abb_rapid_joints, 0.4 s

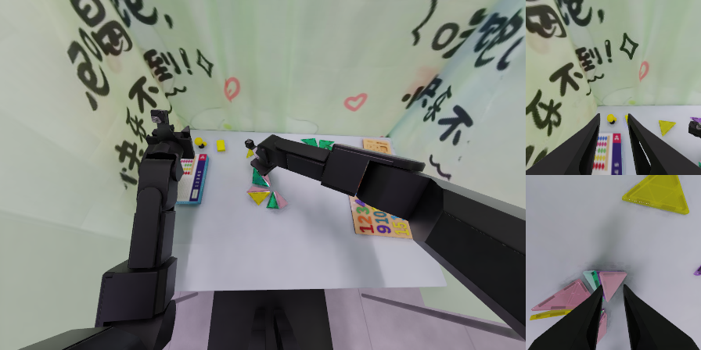R joints -47 6 79 -61 -54 -11 65, 567 25 48, 9 12 -99, 70 -71 -2, 29. L joints 0 -10 2 111 1 1 -34, 574 266 275, 98 8 -20, 5 -99 -15, 40. Torso joints 30. Base. Camera 219 25 627, 50 1 -87, 0 -100 -1
T_ROB_R: MoveAbsJ [-46.6,6.5,78.9,-61.1,-53.8,-10.9,65.2], vmax, fine, tool0;
T_ROB_R: g_MoveTo 29.5;
T_ROB_L: MoveAbsJ [0.1,-9.7,2.0,111.3,0.5,0.9,-33.6], vmax, fine, tool0;
T_ROB_L: g_MoveTo 39.7;
Set_torso [29.6];
Set_base [0.0,0.0,0.0];

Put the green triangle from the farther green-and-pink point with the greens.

T_ROB_R: MoveAbsJ [-46.3,5.6,78.9,-58.8,-53.7,-9.9,63.8], vmax, fine, tool0;
T_ROB_R: g_MoveTo 30.1;
T_ROB_L: g_MoveTo 39.4;
